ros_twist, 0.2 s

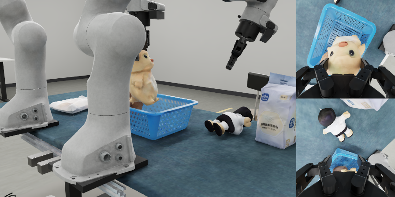R 477 -332 249, -39 23 -89, -82 -53 23, 64. L 261 -94 275, 3 1 -100, -90 -43 -3, 73. Camera -433 -838 342, 69 70 -21, 71 -70 0

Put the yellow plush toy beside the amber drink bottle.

right_twist: {linear: {x: -0.006, y: 0.004, z: 0.010}, angular: {x: -0.04, y: -0.03, z: -0.09}}
right_gripper: {position: 0.064}
left_twist: {linear: {x: 0.000, y: -0.001, z: 0.046}, angular: {x: 0.02, y: 0.00, z: 0.01}}
left_gripper: {position: 0.033}
